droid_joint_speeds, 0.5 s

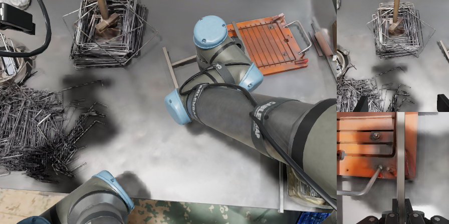R joints -50 -110 -117 -37 76 108, 540 -88 35, 22 -15 -96, -92 -36 -16, 10. L joints -47 -54 -111 -85 72 40, 379 333 416, 48 -2 -88, -1 -100 1, 88. Camera 64 -12 775, 41 8 -91, 9 -99 -4

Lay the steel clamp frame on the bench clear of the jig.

[0.00, 0.08, 0.04, -0.12, 0.00, 0.00, 1.00, 0.00, 0.00, 0.00, 0.00, 0.00, 0.00, 0.00]
